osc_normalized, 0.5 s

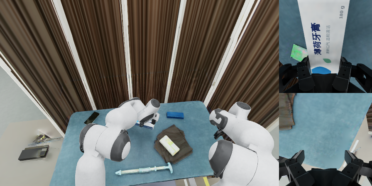R 407 -539 203, -1 0 -100, 40 -91 0, 85. L 591 14 128, 20 28 -94, -93 35 -9, 55. Camera -77 33 1138, 71 -1 -71, -3 -100 -1

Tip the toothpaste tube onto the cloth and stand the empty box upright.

[0.000, 0.000, 0.000, 0.000, 0.000, 0.000, -0.99, -0.076, -0.454, 0.005, 0.033, -0.018, -0.299, -0.30]
